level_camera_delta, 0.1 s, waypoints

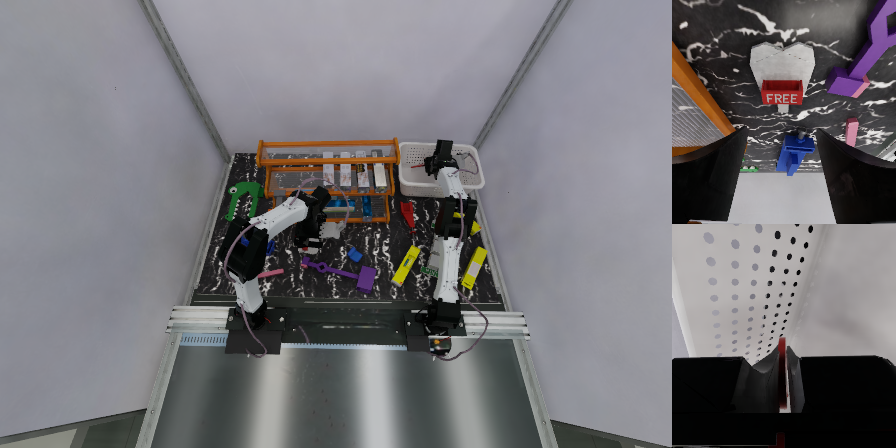R 405 915 826, 24 65 72, 21 69 -69, 6. L -134 900 448, 0 100 1, -9 1 -100, 74. Camera 975, -1 87 49, 100 1 0

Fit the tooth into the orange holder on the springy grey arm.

R502525499496501499494 L499501497498500500501
